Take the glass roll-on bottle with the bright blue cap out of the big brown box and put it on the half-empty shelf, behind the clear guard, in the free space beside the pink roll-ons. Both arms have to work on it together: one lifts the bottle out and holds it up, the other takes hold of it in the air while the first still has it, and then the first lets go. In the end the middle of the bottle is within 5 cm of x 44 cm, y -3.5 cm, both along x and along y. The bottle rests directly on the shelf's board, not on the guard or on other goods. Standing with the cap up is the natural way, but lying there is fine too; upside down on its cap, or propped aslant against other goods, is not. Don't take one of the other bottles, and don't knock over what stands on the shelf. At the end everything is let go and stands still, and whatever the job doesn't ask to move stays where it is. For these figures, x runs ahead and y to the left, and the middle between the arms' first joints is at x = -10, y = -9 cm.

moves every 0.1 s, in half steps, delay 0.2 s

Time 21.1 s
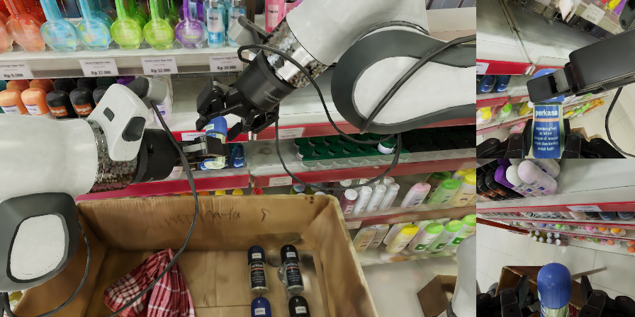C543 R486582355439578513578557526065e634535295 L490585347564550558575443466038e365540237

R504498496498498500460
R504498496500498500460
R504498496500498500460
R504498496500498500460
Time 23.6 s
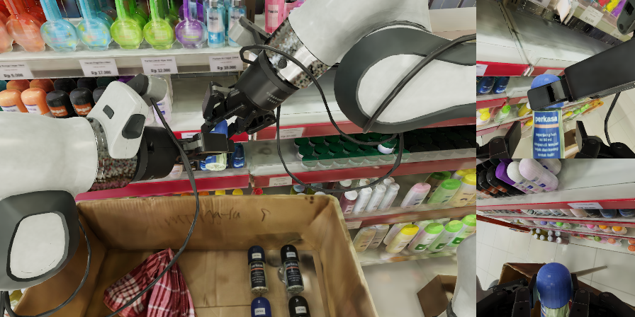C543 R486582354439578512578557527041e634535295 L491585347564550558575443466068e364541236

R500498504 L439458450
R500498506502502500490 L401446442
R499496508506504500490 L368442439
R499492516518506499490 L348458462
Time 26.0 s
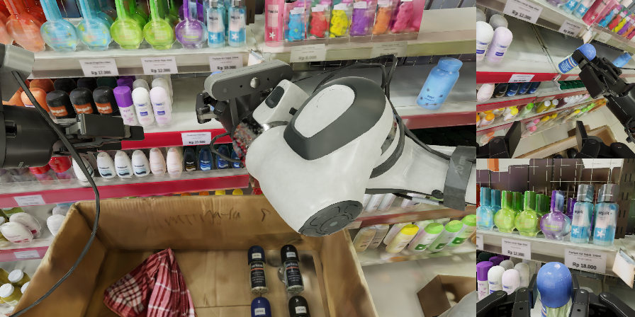C543 R487567379461501592592493539041e604535257 L456573341563551559576444467068e341565215

R483504519510496501490
R485506515
R485506511
R485506509
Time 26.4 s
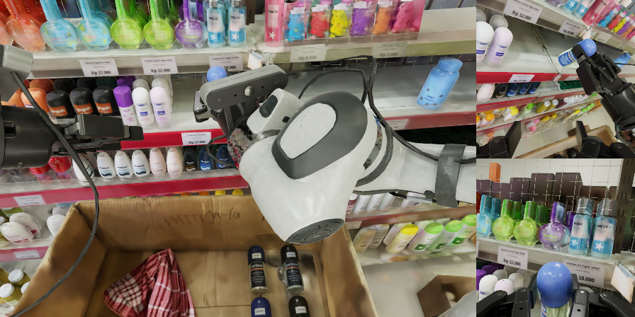C543 R487566380462493592592489537041e603535258 L456573341564550558575443467068e341565215

R486506507
R486506507
R486506507
R486506507
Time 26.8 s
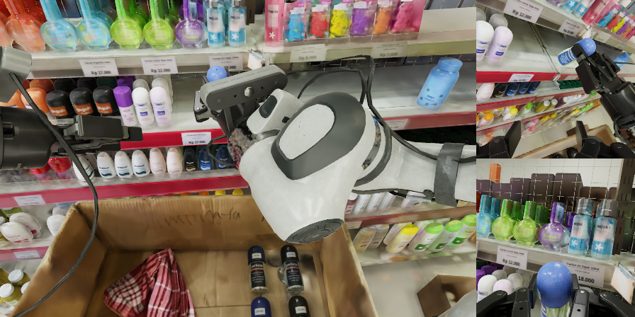C543 R487566381463493592592489537041e603535258 L456573341564550558575443466068e341566215

R486506507
R487508509
R490506507
R492502507
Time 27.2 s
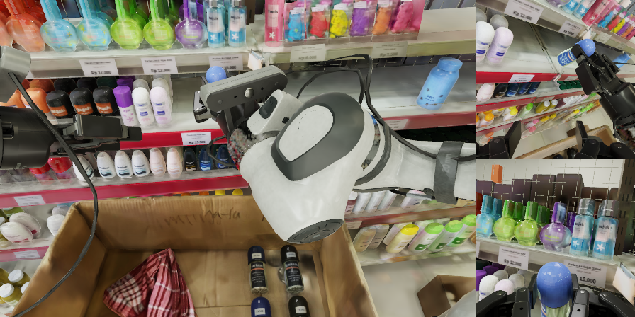C543 R486566381461493592592489538041e602534259 L455573341564550558575443467068e341566215

R494496506
R494494504
R496494504
R496496504
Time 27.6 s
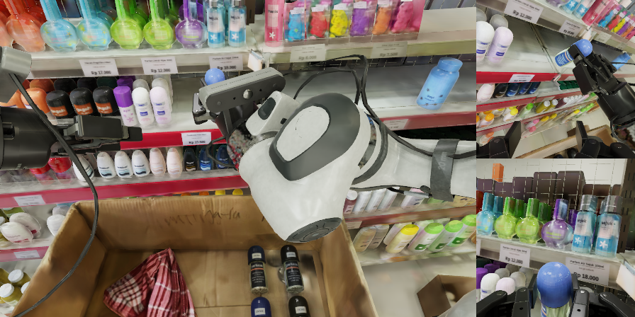C543 R485567381461493592592490539041e602534260 L455573341564550559575443467068e341566214

R496496504
R496496504
R496496504
R496496504
R496496504
R496496504
R498498504
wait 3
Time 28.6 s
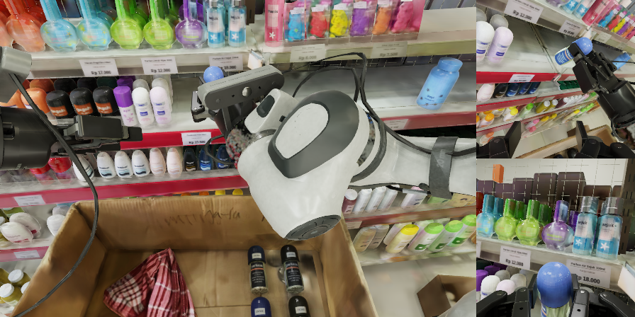C543 R485567382460493592592490539041e602534261 L455573341564550559575443467068e341566214

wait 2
R494502508502500500490
R487506515506500500490
R474514534512500503490
R463522550516498503490
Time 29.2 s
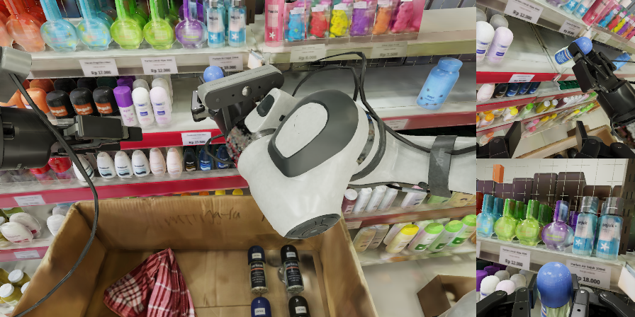C543 R485566382460492591592490539041e601533263 L455573341564550559575443467068e341566214

R459536551512498503490
R461544550506500500490
R470546538
R476542527
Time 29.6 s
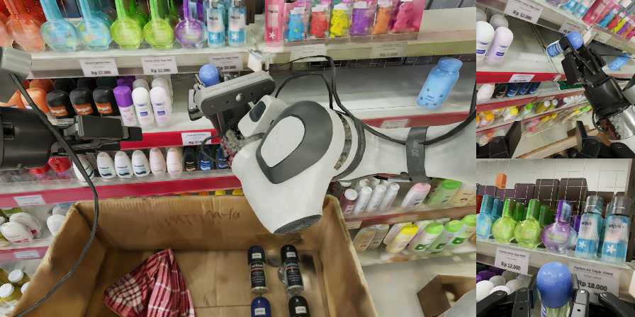C543 R481570389460484590591488539041e597531271 L455573341564550559575443467068e341566214

R483540519498500500490
R487538517
R489532515492500499490
R489528515486500499490
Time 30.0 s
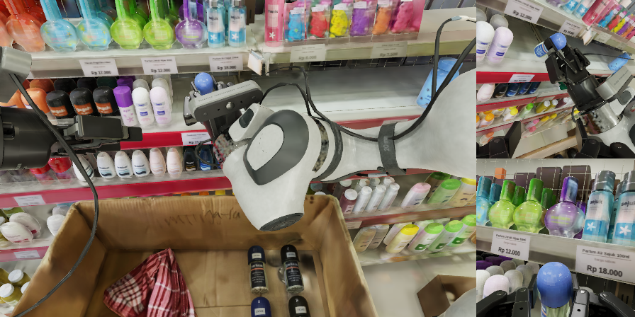C543 R478577394460486590591488539041e593530280 L455573341564550559575443467068e341566214

R489524513480500497490
R491522513476500496490
R495520520474502496490
R495520522472504494490
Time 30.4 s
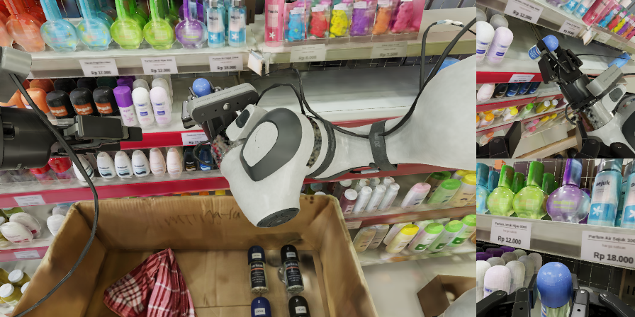C543 R476581396458492591591491541041e592530283 L455573341564550559575443467068e341566214

R490520527470504492490
R484518531468504492490
R480516539468502492490
R475516543468500492490
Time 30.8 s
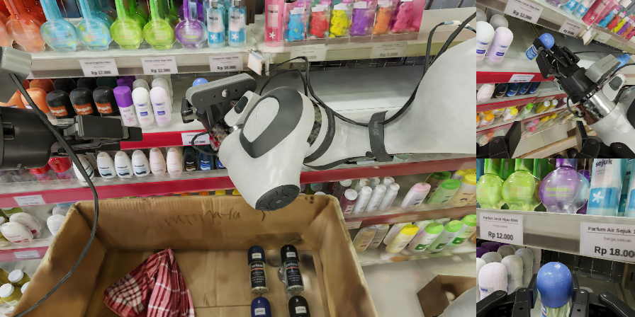C543 R475583400459505591591496541041e592530286 L455573341564550559575443467068e341566214

R473516544472500492490
R473516540476500492490
R474514532482498495490
R477512519486498495490
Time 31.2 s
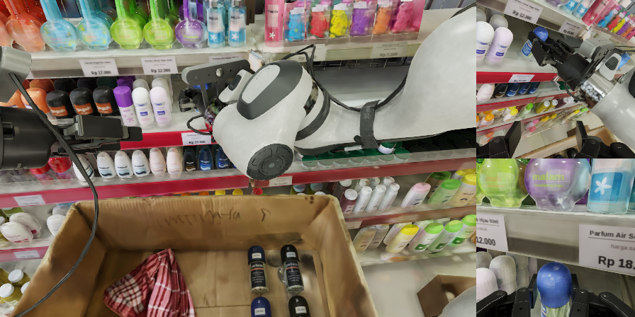C543 R474584406460516590591499540041e591530292 L456573341564550559575443466068e341566214

R481512511488498495490
R484510507490498495490
R484510505490498495490
R486508507490498495490
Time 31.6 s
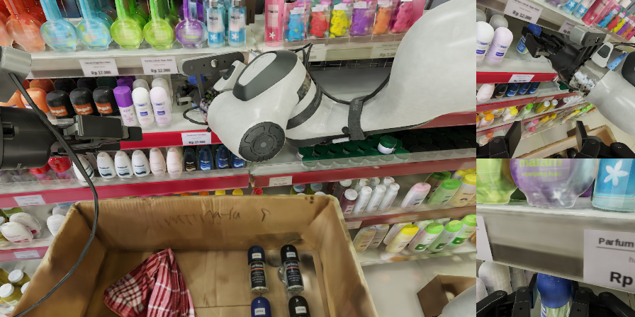C543 R471586411460522589591500540041e589531298 L456573341564550559575443466068e341566214

R488508503492498496490
R488508501492498496490
R490512497492498496490
R490508495494498496490
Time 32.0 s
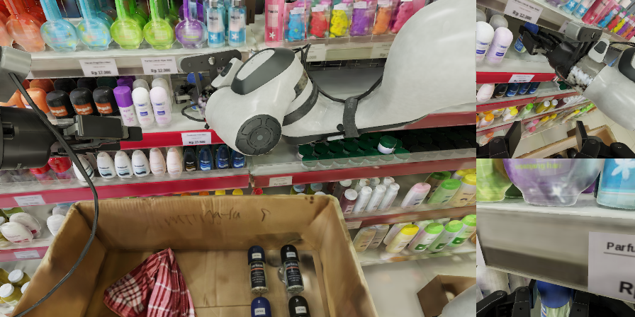C543 R470586413461524589591501540041e589532300 L456573341564550559575443466068e341566214

R492506494494498496490
R493506492494498496490
R493506490496498496490
R495506490496498496490
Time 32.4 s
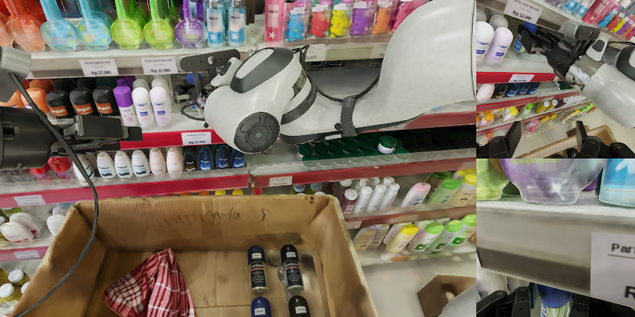C543 R470587414461524589591501540041e588532301 L456573341564550559575443466068e341566214

R495506490496498496490
R495506490496498496490
R495506490496498496490
R495506490496498496490
R495506490
R495506492
R496506494
R498506494
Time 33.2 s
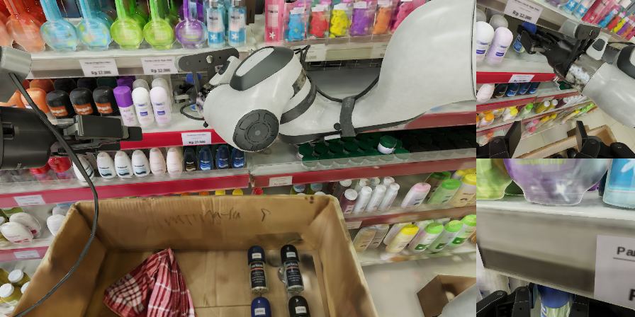C543 R469587413460526588591500541041e588532301 L456573341564550559575443466068e341566214

R498506494
R498506494
R498506494
R498506494
R498506496
R500506496
R502506498
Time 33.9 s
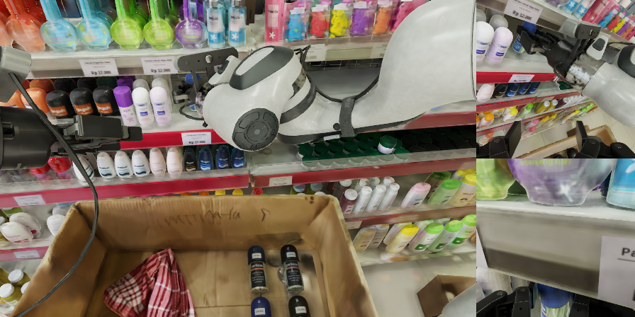C543 R469587413460526588591500541041e588532301 L456573341564550559575443466068e341566214

R502506498
R502506498
R502506498
R502506498498500500521
R502506498498500500521
R502506498498500500521
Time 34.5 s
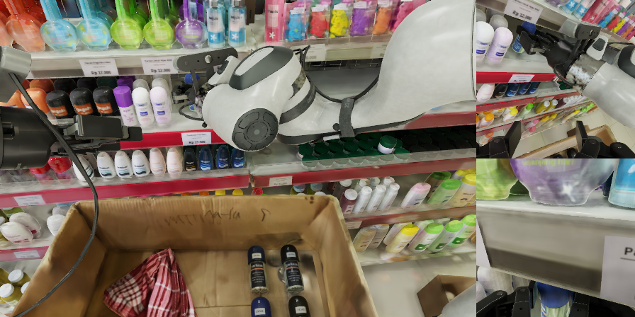C543 R469587413460526588591500541041e588532301 L456573341564550559575443466068e341566214

R502504500500500500516
R504500502
R504498504
R504496504
